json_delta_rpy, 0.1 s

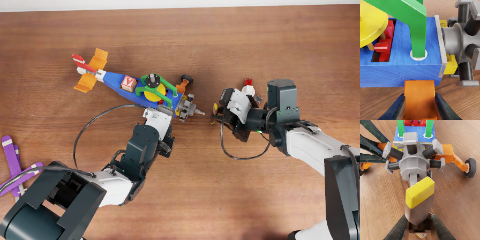R 345 -81 92, 36 78 -51, 91 -41 2, 21. L 341 57 62, 79 -35 -51, -41 -91 -1, 25. Camera 24 20 904, 36 0 -93, -3 -100 -1

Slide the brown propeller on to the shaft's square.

{"right": {"position": {"x": 0.1, "y": -0.1, "z": -0.4}, "grip": 0.00}, "left": {"grip": 0.00}}
